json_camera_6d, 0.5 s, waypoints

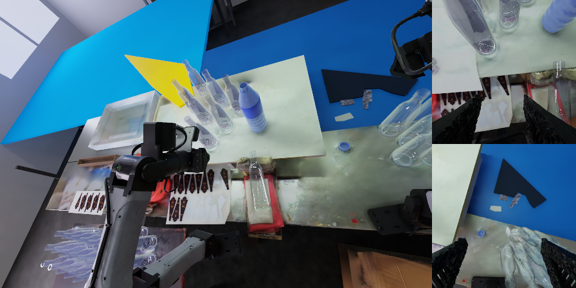R 438 -177 365, 28 -3 96, 90 -33 -27, 94. L -52 43 559, 42 -4 91, 91 0 -42, 55. Camera 702, -39 -42 -82
{"right": {"position": [0.438, -0.177, 0.365], "rotation": [-0.325, -0.944, 0.061, 0.905, -0.329, -0.271], "gripper": 0.094}, "left": {"position": [-0.052, 0.043, 0.559], "rotation": [-0.018, -0.999, -0.031, 0.907, -0.003, -0.420], "gripper": 0.055}}

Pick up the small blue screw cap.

{"right": {"position": [0.438, -0.177, 0.365], "rotation": [-0.325, -0.944, 0.061, 0.905, -0.329, -0.271], "gripper": 0.094}, "left": {"position": [0.142, 0.026, 0.538], "rotation": [0.037, -0.973, -0.229, 0.881, 0.140, -0.451], "gripper": 0.054}}
